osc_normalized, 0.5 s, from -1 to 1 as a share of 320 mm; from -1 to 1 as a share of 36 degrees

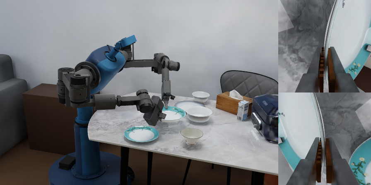R 573 -163 75, 12 67 -73, -15 -72 -68, 3. L 558 20 75, 23 -64 -73, 26 -68 68, 3. Base. Head 0 67. Camera 999 -1646 796, -33 88 -34, 94 35 0

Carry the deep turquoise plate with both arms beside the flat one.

[-0.075, 0.053, 0.002, 0.000, 0.000, 0.000, 1.00, -0.075, 0.053, 0.001, 0.000, 0.000, 0.000, 1.00, 0.000, 0.000, 0.000, 0.000, 0.000]
